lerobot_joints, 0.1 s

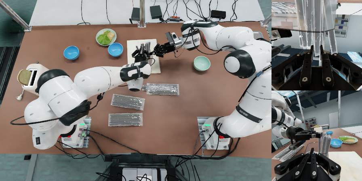R joints 15 37 6 -102 84 106 -128, 525 -62 190, -24 95 -20, 96 21 -19, 0. L joints -79 30 27 -113 116 131 24, 546 4 233, 98 -16 -13, 15 99 -5, 19. Camera -54 28 1051, 31 3 -95, 0 -100 -3
{"right_j1.pos": 15.4, "right_j2.pos": 37.3, "right_j3.pos": 6.3, "right_j4.pos": -101.9, "right_j5.pos": 83.8, "right_j6.pos": 105.8, "right_j7.pos": -127.8, "right_grip.pos": 0, "left_j1.pos": -79.3, "left_j2.pos": 30.5, "left_j3.pos": 26.7, "left_j4.pos": -112.9, "left_j5.pos": 116.2, "left_j6.pos": 130.9, "left_j7.pos": 23.8, "left_grip.pos": 22}

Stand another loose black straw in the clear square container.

{"right_j1.pos": 15.6, "right_j2.pos": 38.4, "right_j3.pos": 6.0, "right_j4.pos": -102.0, "right_j5.pos": 83.4, "right_j6.pos": 106.2, "right_j7.pos": -128.3, "right_grip.pos": 0, "left_j1.pos": -79.8, "left_j2.pos": 29.6, "left_j3.pos": 26.7, "left_j4.pos": -114.0, "left_j5.pos": 116.0, "left_j6.pos": 130.4, "left_j7.pos": 23.9, "left_grip.pos": 29}
